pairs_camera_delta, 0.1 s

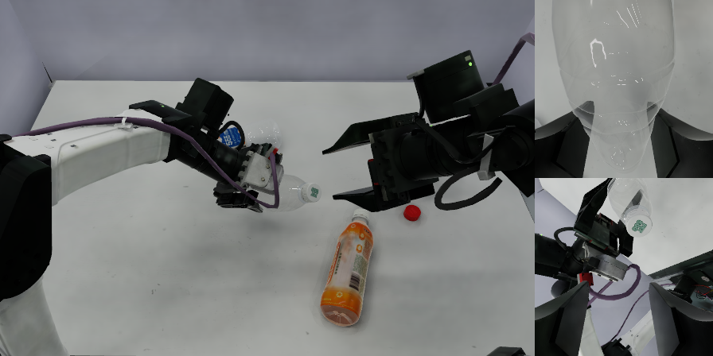R 99 -8 554, -46 11 88, 22 98 -1, 56. L -6 28 738, 77 44 45, -34 89 -30, 51. Camera 709, 0 -63 -78

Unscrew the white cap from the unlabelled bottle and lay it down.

R: position x=-8 y=-1 z=+4 rotation rx=-0.6 ry=-1.5 rz=-0.1 grip=+1 | L: position x=+6 y=-15 z=-26 rotation rx=-1.1 ry=+5.2 rz=-6.1 grip=-40
